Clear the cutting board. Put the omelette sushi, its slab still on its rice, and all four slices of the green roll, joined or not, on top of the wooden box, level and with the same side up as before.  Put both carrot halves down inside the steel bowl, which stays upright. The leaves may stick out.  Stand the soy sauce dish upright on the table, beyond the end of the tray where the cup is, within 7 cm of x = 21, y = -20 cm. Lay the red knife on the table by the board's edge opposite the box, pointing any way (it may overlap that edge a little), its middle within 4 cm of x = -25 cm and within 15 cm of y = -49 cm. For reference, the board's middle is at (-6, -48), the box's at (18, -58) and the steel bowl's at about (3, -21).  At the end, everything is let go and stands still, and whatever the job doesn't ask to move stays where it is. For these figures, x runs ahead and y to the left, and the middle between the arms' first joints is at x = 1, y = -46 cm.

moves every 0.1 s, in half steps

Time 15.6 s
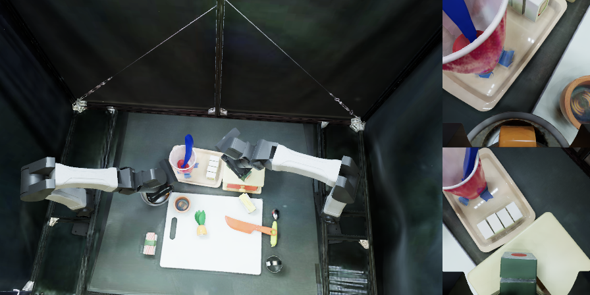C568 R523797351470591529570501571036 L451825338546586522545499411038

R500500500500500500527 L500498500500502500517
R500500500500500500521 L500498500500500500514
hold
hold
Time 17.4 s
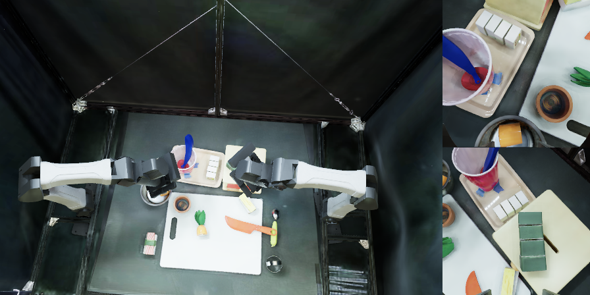C568 R530786334465586537573500569061 L456803336548587514530499405052

R529542444509520511500 L530468483500532500500
R528544447509520511500 L528476481501532502500
R527546448509522511500 L530480480501532502500
R525548450511522509500 L530484480501532502500
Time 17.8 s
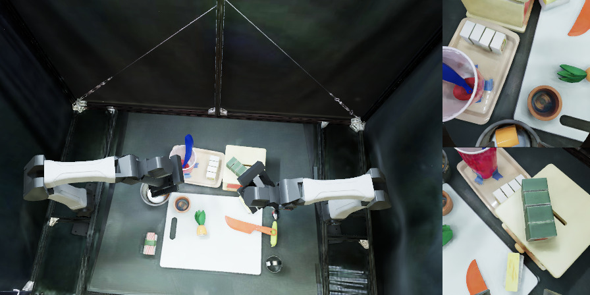C568 R535793325464583543576500565064 L458800335547588508519499402052

R523548449510522512500 L528486481501532502500
R512530471506518510500 L521488485502524499500
R507528481506518510500 L517498486500520500500
R504528486508518512500 L512506487500518503500
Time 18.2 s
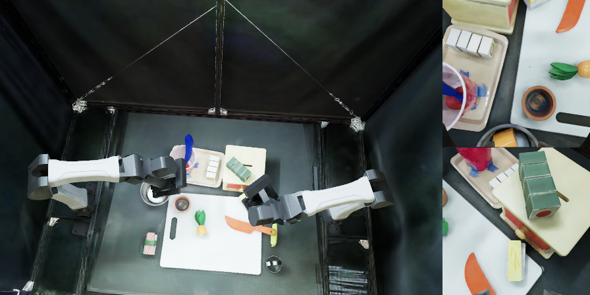C568 R539800318464579550581499559064 L460800333545589503507499400052

R507534481506514508500 L512510487501518504500
R507532484505512506500 L510510487501516504500
R502526487505512506500 L511504488501514502500
R502524490504510505500 L512500490500512500500
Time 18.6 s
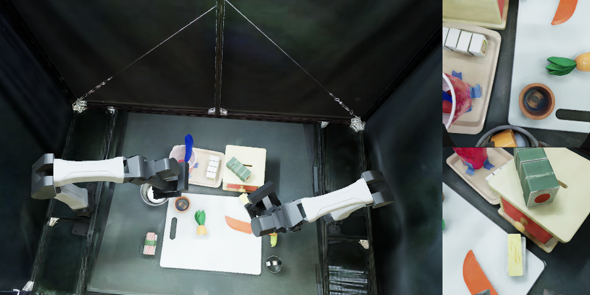C568 R540804316463576553583501555064 L460803333542591500501499400052

R499524496504508502500 L513502491500510500500
R494526500503506500500 L516502491500510500500
R496528501 L518502493500510497500
R498530501 L520502493500510497500
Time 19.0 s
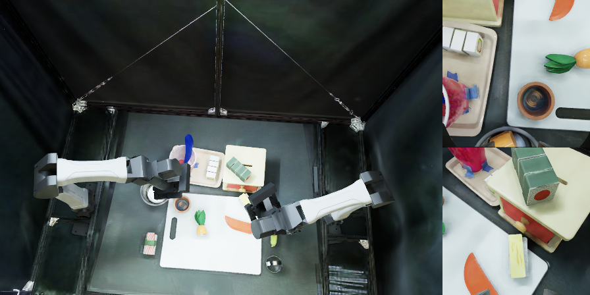C568 R540806316462575555585503553064 L460805332540591498498499400052

R500532503503502495500 L520502493502510496500
R500526503503502495500 L522500495502508496500
R501522502505502493500 L519496494502506496500
R501516502503502495500 L518494493500506494500
